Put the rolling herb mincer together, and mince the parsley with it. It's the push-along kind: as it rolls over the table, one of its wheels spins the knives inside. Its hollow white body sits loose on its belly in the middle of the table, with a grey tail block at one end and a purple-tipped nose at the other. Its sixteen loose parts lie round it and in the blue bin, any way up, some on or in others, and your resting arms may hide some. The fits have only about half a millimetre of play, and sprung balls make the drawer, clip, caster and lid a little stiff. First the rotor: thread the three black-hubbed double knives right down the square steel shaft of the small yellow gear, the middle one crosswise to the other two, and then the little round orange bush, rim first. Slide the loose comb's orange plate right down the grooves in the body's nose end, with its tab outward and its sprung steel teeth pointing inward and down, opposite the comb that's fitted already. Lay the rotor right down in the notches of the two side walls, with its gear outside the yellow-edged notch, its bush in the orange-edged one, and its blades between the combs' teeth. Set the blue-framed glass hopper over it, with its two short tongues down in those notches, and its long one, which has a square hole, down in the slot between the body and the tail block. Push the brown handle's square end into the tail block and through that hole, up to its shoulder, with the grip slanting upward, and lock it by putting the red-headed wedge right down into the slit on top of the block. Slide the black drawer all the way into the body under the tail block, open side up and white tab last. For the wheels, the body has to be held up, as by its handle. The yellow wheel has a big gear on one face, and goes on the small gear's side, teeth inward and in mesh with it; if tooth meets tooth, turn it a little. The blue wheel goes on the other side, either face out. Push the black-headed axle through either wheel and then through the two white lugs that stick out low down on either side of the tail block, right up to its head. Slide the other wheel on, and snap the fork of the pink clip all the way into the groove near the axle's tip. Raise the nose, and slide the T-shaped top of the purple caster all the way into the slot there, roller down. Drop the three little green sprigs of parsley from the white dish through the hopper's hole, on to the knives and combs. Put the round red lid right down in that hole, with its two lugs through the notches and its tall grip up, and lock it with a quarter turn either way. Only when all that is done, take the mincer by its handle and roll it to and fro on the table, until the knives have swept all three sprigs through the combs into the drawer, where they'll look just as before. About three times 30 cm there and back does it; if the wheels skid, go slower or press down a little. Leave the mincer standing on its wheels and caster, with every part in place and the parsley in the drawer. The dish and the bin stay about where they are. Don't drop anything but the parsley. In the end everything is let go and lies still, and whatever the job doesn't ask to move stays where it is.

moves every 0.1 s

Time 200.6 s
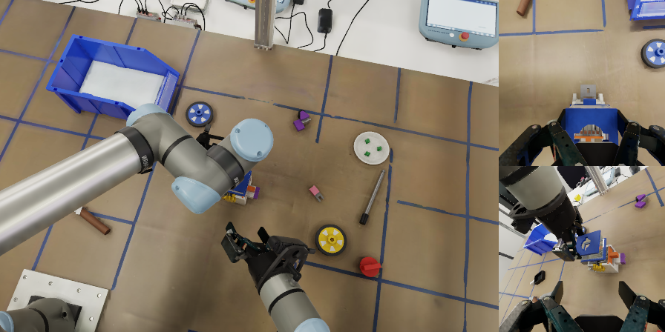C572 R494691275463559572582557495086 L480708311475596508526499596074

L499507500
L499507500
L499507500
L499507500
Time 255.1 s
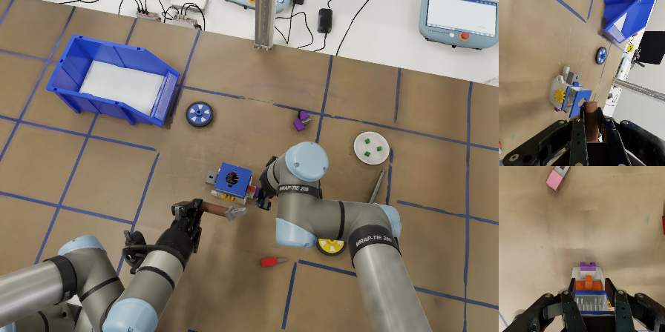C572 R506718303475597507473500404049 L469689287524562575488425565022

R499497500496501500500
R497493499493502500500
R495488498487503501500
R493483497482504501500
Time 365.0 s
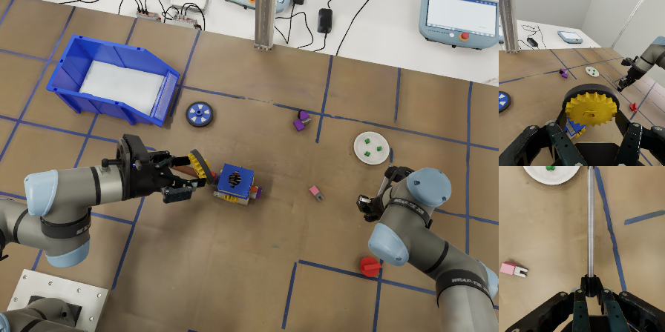C572 R583729285499600498588500453018 L470678304581552528552460425077

L477507475481503505490
L478505473482503504490
L479504471482502503490
L481502470483502502490
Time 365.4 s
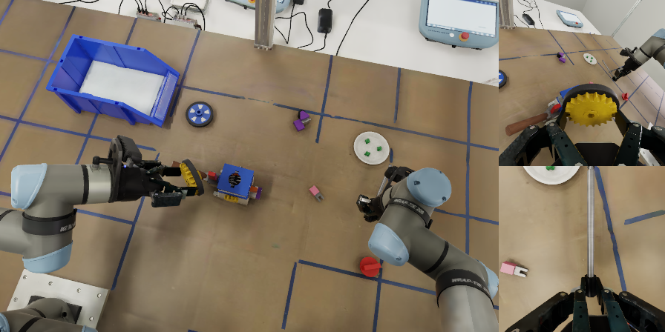C572 R583729285499600498588500453018 L464680298579559517552450430077

L483501471485502501490
L485500473486502501490
L487499476488502500490
L490499480491501500490
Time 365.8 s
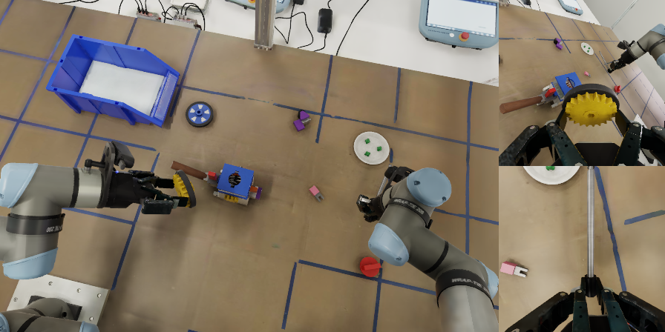C572 R583729285499600498588500453018 L461680291579561509551443436077

L493499485493501500490
L496499490496500500490
L498499494
L499499497
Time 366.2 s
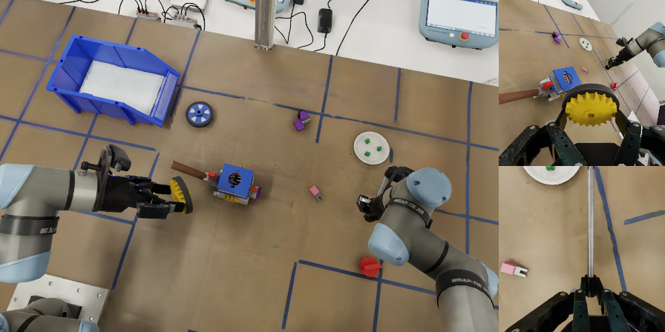C572 R583729285499600498588500453018 L459680288579561506551440438077

hold
hold
R499499501500499500490
R497498503500496500490
R493497506500492501490
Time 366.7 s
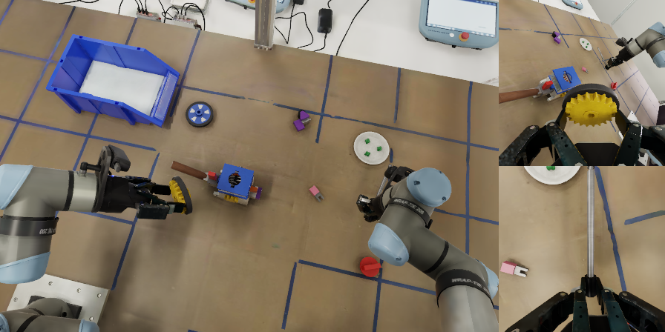C572 R583729286499600498589500454018 L459679288579561506551440439077

R488494510500486502490
R483492515501480503490
R478490519501474503490
R472488522501469504490
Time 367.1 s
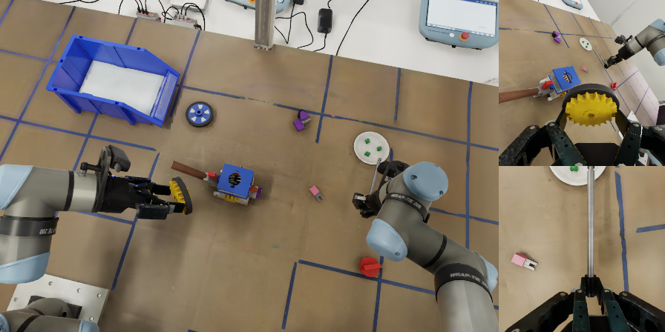C572 R580727289497600498594502467018 L459679288579561506551440439077

R467487525501464505490
R462485528502459505490
R457482529502455506490
R452480530503451506490
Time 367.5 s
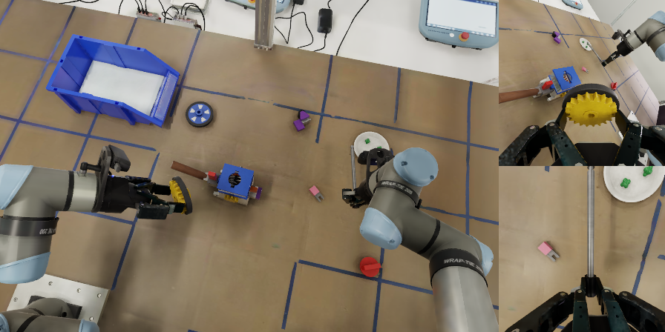C572 R571724295494600498600506499018 L459679288579561506551440439077

R447478531503448507490
R443477530504445507490
R439475529504443508490
R436474528505442508490
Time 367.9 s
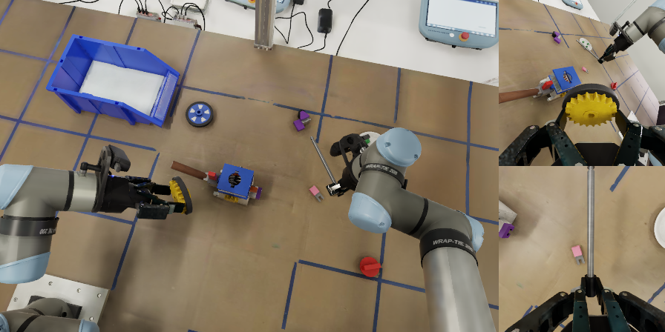C572 R558718302489599497589511543018 L459679288579561506551440439077

R434473526506441508490
R432472523506441509490
R431472520507441509490
R430471517507442509490
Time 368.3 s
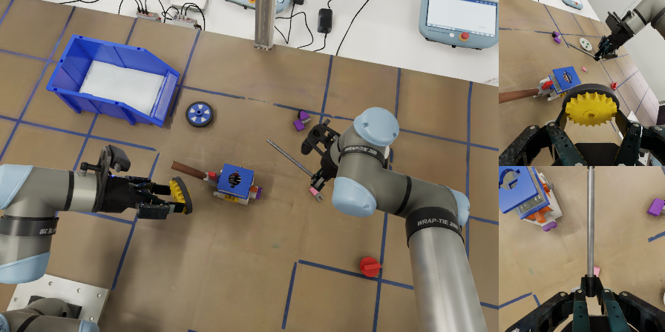C572 R542711308484599495557513581018 L459679288579561506551440439077

R431471514507443509490
R432472512507445509490
R434472509507448509490
R437473507507450509490
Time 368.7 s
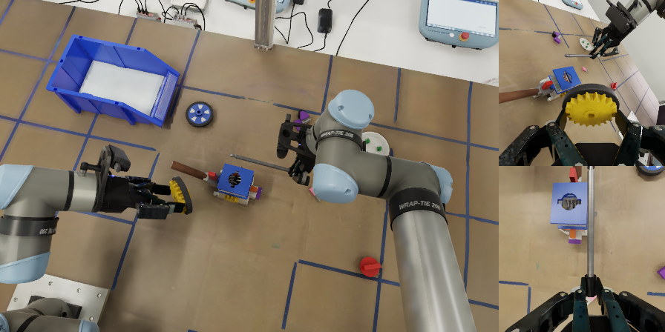C572 R526704311479597492514511598018 L459679288579561506551440439077

R440475504507454508490
R445477502506457508490
R450479500506462507490
R456481499505467506490
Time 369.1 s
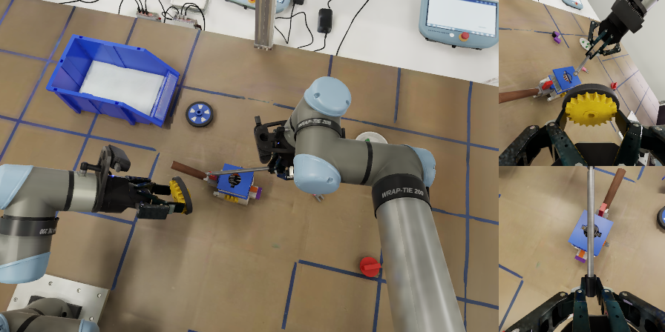C572 R512698312476597490477505597018 L459679288579561506551440439077

R462484499504472506490
R470487499503478505490
R478491499502484503490
R486495499501490502490
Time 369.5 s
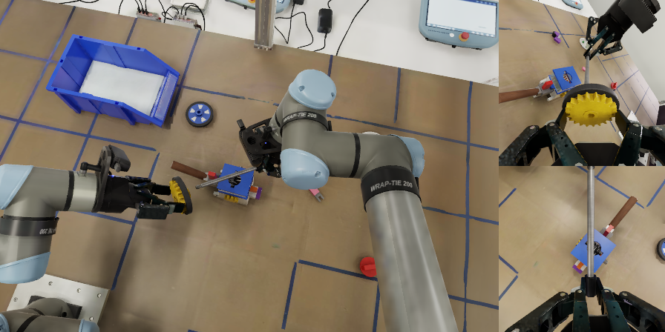C572 R505695311474596487458501591018 L459679288579561506551440439077

R492498499501494501490
R496499500500497501490
R498500500
hold
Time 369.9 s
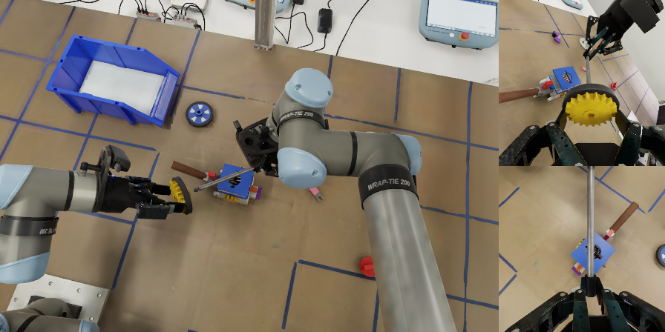C572 R503694311474596487455500589018 L459679288579561506551440439077

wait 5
L501500501
hold
L502501502
L503501502
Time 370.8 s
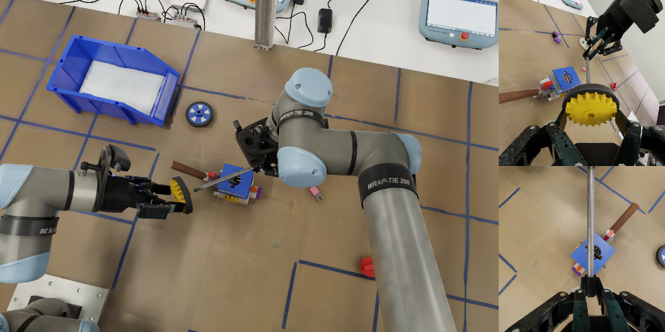C572 R503694311474596487455500589018 L460679288579561506551440439077

L504502502
L504502502
L504502502
L504501502
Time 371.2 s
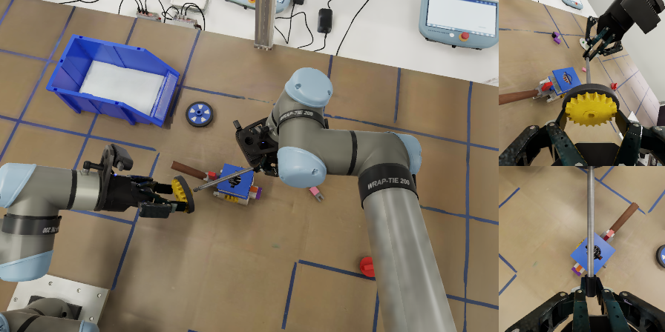C572 R503694311474596487455500589018 L460680289579561506551440439077

L504501502
L504501502
L503501501
L503501501
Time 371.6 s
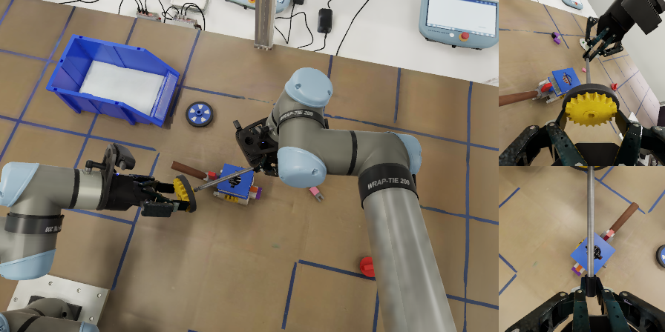C572 R503694311474596487455500589018 L461680289579561506551440439077

L503501501
L502501501
L503501501
L503501501
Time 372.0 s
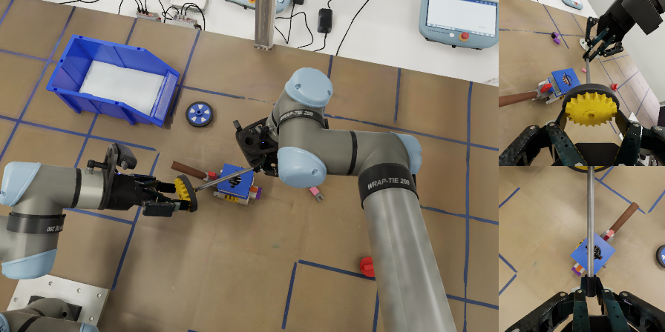C572 R503694311474596487455500589018 L462680289579561506551440439077

L502501501
L503501501
L503502502
L503502502
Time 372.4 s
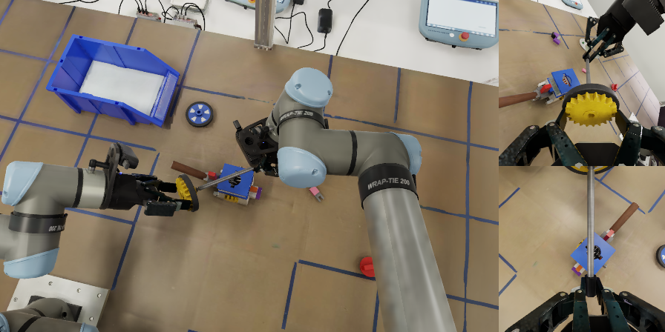C572 R503694311474596487455500589018 L463680290579561506551440439077

L503502502
L503501502
L503501501
L503501501
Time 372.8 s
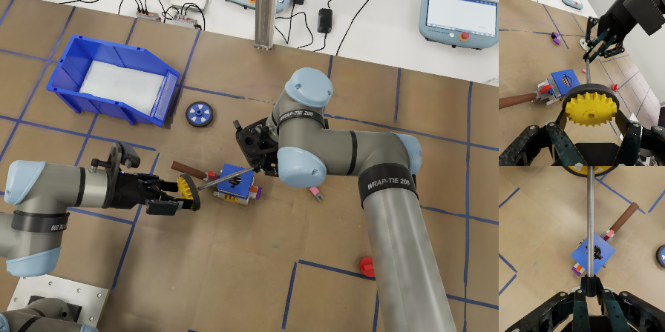C572 R503694311474596487455500589018 L463681290579561506551440439077

L502501501
hold
hold
hold
